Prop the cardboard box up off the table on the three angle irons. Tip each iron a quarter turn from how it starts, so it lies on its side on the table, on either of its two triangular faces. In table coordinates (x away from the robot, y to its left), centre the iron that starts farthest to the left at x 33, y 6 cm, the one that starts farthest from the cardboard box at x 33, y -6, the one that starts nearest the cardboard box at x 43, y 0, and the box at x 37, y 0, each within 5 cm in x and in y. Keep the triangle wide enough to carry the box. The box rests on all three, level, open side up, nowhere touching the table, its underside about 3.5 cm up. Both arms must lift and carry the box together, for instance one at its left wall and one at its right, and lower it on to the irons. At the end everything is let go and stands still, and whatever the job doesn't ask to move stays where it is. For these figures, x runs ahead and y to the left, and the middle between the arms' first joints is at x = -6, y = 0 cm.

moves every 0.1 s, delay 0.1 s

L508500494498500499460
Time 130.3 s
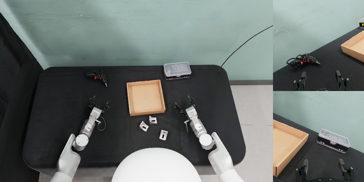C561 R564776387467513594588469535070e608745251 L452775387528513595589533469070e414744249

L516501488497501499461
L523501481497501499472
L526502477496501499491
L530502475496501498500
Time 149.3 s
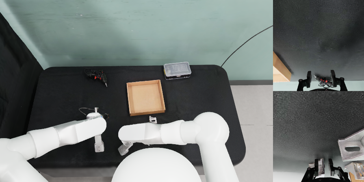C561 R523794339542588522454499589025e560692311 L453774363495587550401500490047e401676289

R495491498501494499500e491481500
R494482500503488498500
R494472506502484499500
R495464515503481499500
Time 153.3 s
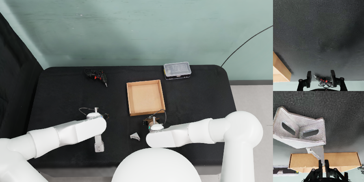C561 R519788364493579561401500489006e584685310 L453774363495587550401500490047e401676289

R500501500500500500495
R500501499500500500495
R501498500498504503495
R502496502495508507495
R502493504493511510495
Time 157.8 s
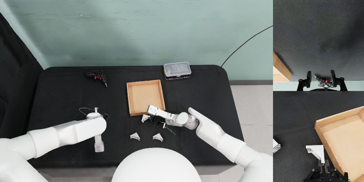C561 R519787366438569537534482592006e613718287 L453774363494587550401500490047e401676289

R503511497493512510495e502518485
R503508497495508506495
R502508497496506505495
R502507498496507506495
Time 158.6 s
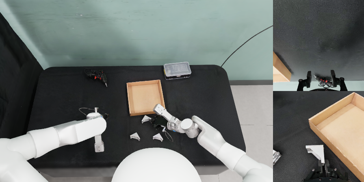C561 R520793364434562542553499585006e614725280 L453774363494587550401500490047e401676289

R500502499
hold
hold
hold
R500501499500500500522 L504500503
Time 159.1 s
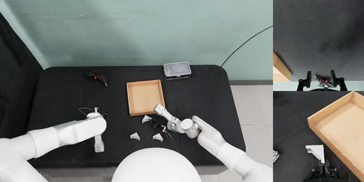C561 R520793364434562543554499584006e613726280 L453774363494587550401500490047e402676289

R500500499500500500522 L507501506
R501499498500500500517 L515501511
R503498498 L520501515
R508494497499503500500 L524501517
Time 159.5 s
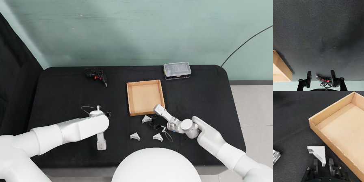C561 R520793364434562542553499585026e614726279 L457774366494587549401500489047e405677292

R511490496499507499500 L523501517
R513480501499510499500 L523501516
R514471505498511500500 L523501516
R515470516499511500521 L524502516e519509514
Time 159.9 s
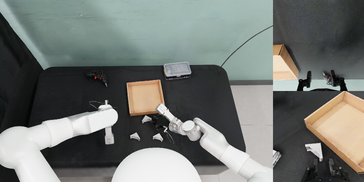C561 R524787363439563548562500578027e617724277 L465774373494587550401500489047e412678299

R515475524499511499521 L524501516e519510513
R508485517500507499514 L515502509
R506487519500507500500 L515501509
R510488525499510500500 L518502513
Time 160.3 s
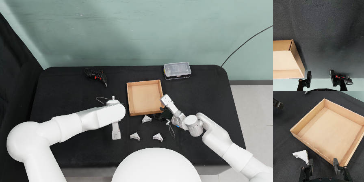C561 R529779371447565555573501569047e618723277 L473774378494587550401500489047e419681303

R508489521500507500500 L516501509
R506492517499507500500 L516502509
R509494521499510500500 L519502513
R506492520499511500500 L520501512
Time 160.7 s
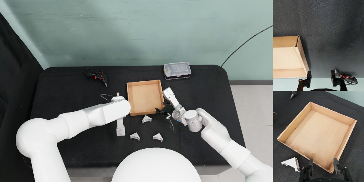C561 R533776379455566560581501559048e615724280 L478775383494587550401499489047e425682306

R504495514498511499500 L515501508
R502497511499511500500 L511502506
R502498509499512500500 L511502506
R502500507498512500500 L510502505
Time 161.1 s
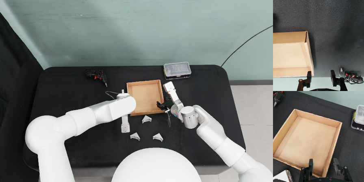C561 R536774385467567566590500544048e610727282 L483775387494586550401499489047e431683308

R500499507498511500500 L510502505
R501501507498511500500 L509502505
R501500507499511500500e481514502 L509502504
R500501504499506500500e487510500 L507502502
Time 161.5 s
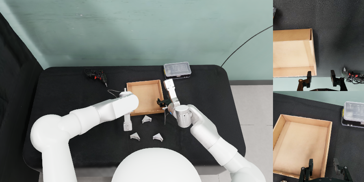C561 R538774388479569570596500528048e604731283 L486776389494586550401499489047e434684309

R499502504499506501500 L507502502
R503502506499510500500 L508503503
R499501504498507500500 L507502502
R498502504499505500500 L506503502
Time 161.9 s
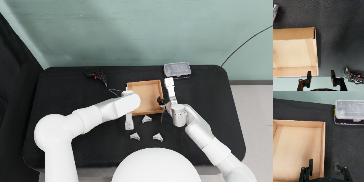C561 R538775390488570570598500517048e598735284 L488776390494586550401499489047e437685310

R501503506499507500500 L505504503
R499502503499504500500 L505504502
R498500501 L504502500
L503501499
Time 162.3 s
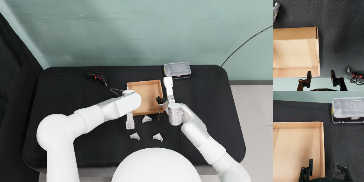C561 R538776391493571570599500511048e595736285 L488777392494587550401500489047e438686310

L503501499
L503501499
L503501499
hold
hold
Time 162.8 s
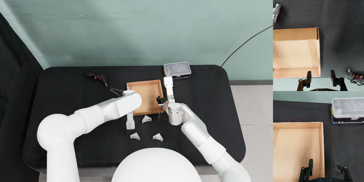C561 R538776392493571570599499511048e594736285 L489777391494587550401500489047e439687310

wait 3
R499509507 L500508504
R499518514 L500516508
R499524516 L499522509
R499524517 L499523510
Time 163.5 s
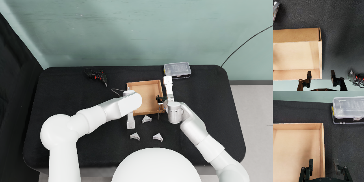C561 R538780395492571570599500511048e593735287 L490781394495586550401500490047e441689310

R499520515500500500492 L498520508500499500493
R499516513500500500492 L498517506500499500493
R499511509500500499485 L498511505500500500485
R499507506500500499489 L498507503500500501488
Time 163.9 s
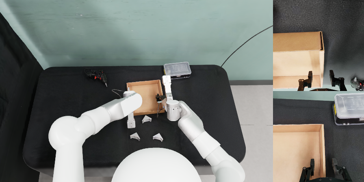C561 R538788401492571570599501511039e589734290 L490788397495586550401501489039e445694311

R499503503501500500463 L498504502500500501463
R500501501501500500468 L499502500499500500468
R500501499500499499482 L499501500500500500481
R499501498499499499493 L500500500500500500495
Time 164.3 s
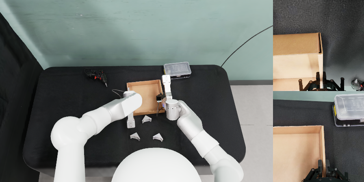C561 R538789403492570571599500510008e587733291 L489790398495587550401500489006e447695311

R499502498499499500493 L500500500500500500495
R499502499500500500493 L500500500500500500495
R499498499 L500496500
R499494498 L500492500
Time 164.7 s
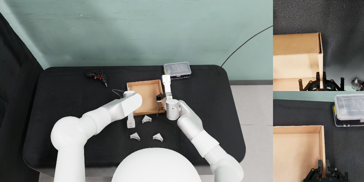C561 R538789403492571570599500511008e588733291 L489790398495587550401500489006e446695311

R499484499 L500483500
R499478500 L500477501
R499472502 L500471503e489490500
R499470502 L500469502e489489499
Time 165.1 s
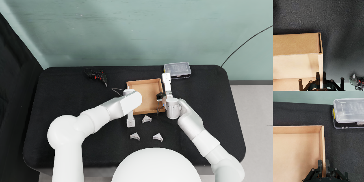C561 R538783402493571570599500511008e588733291 L489784397494587549401499489006e444692311

R500481501 L501480502
R500492501 L500492502
hold
hold
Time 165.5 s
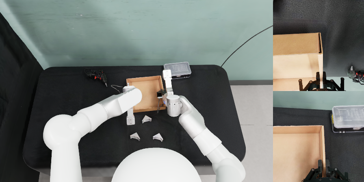C561 R538777402493571570599500511008e589732291 L489778397494587550401500489006e442689311

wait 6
R500499493 L501498494
R500497485500501500493 L501497488500502500495
R500497474500502500493 L500497478
R500498466 L500497470500502500495
R500500472500501501493 L500498475
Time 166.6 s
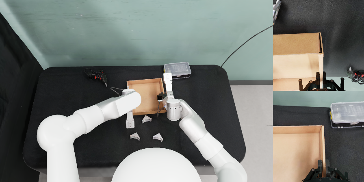C561 R538775395494570571600499509008e592735287 L489776391496586550400500491006e437687310

R500501472500502500493 L500499476500503500495
R500500467 L501499472
R500502472499501501493 L500500475
R500502472499502501493 L500500475500502501495
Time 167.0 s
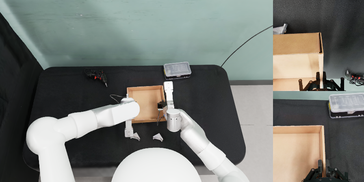C561 R538774384496570571600499506008e595739281 L489776381497587550400501493006e430685308

R500501467 L500499471500503501495
R499502471 L500500475
R500501471500501500493e501513478 L501501475500502500495
R501501466500503500493e499515473 L501501470500502500495
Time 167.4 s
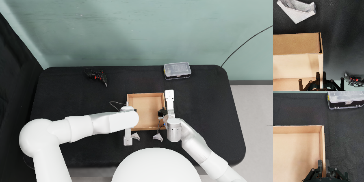C561 R538774373497571571600500504008e598742274 L489776371498587550400500496006e425684306

R499504471 L499502474
R499503475500502501493 L500501478500503500495
R500502473 L501501478500503500495
R499503482 L500502485
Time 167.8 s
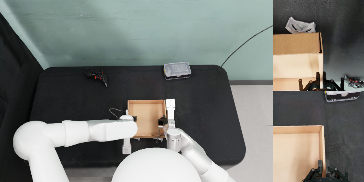C561 R538774361499570571600500501008e598747265 L490775361500586550400500499006e421684304

R499503488500501500493e491509485 L500502491500502500495
R500502487500503499493e488511483 L500502491501503500495
R499504484499503500493 L500503490e500493500
R499503488 L500502492500502500495e501492501
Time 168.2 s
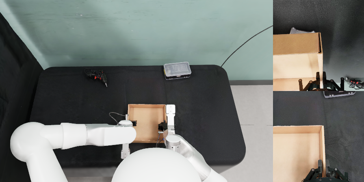C561 R538775354502570571600499498008e596750258 L490776355501587550400500502006e419683303

R499504490 L500502493
R499505490e491508483 L500504492
R500506491e488509480 L500505491
R499508490 L499506492
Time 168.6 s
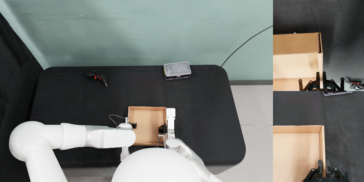C561 R539776350502570571600499498008e595752254 L490777352502586550400501503006e420682303

R499505495 L500504496
R499505497 L500504497
R499507496e489506487 L499506497e505497503
R499507496e486507484 L499506497e506496503
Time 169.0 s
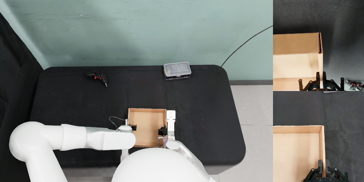C561 R538777349502570571600499497008e593753250 L490779350502586550400501503006e420682303

R499508496 L500506498
R500508499 L500506499
R500506499 L500505500
R500503499e494502495 L501503500
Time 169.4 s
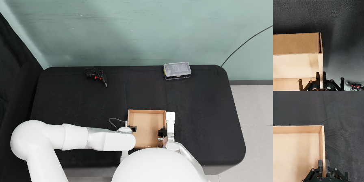C561 R538779348502570571600500497008e590754247 L489780350502587550400500503006e421682304

R500502499e494502495
R500502499
hold
hold
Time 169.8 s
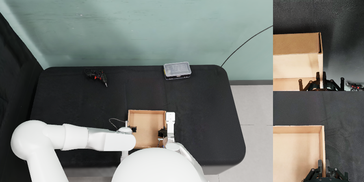C561 R538780348502570571600500497008e589755245 L490781349502587550400501503006e421682304

R500501500500501500533 L500500500500500501535
R500501500500501500533 L500500500500500501535
R500500499500501500525 L499499499500500500527
R502498500500501500507e488504491 L498499499500500500509
R501493498e485505489 L498493497
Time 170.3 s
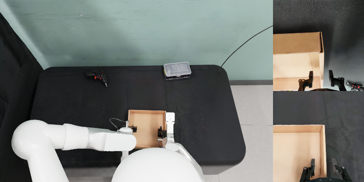C561 R538780347502571571600500497039e589755245 L490781350502586550400500504038e421682304

R501489495 L499488496
R504479494500501500531 L497477495499499500530
R505471493500500500531 L495469494499499500530
R510466495501500501520 L489463496500500500520e486472488
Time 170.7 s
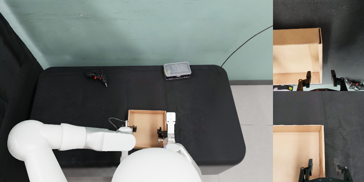C561 R538774345502571570600499497058e583757242 L489774348502587550400500503056e419678303

R515465496501501501505e478504492 L484462497500500500505e483470484
R518471498e478503493 L482469499
R515478499 L482477500
R511489501 L489488499
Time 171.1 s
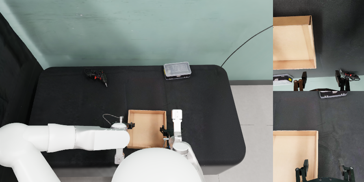C561 R543762343502571571600500498069e577758240 L484761347502587550400501504068e413669298

R505496500 L495496499
R502499500 L499500498
R502499500 L498501499
R502499501 L498501499
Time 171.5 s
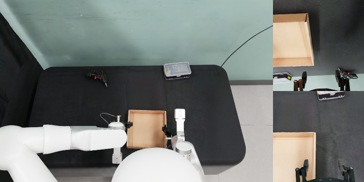C561 R545760343502571571600500497069e575758239 L482759347502587550400501504068e411668296

R502499501 L498501499
R502499501 L499500499
hold
hold
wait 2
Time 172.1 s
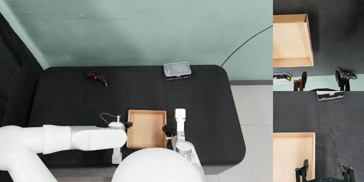C561 R545760343502571571600500497069e575758239 L482759347502587550400500503068e411668295

hold
hold
hold
hold
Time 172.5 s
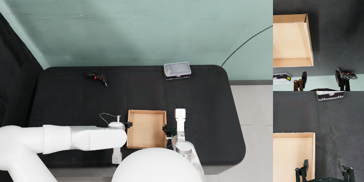C561 R545760343502570571600500497069e575758239 L482759347502587550400500503068e411668295

hold
hold
hold
hold
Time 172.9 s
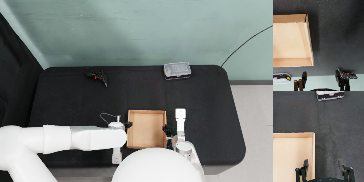C561 R545760343502570571600500497069e575758239 L482759347502587550400500503068e411668295

hold
hold
hold
hold
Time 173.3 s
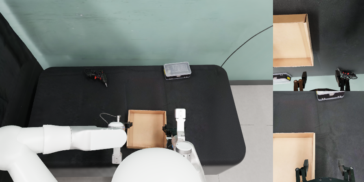C561 R545760343502570571600500497069e575758239 L482759347502587550400500503068e411668295

done
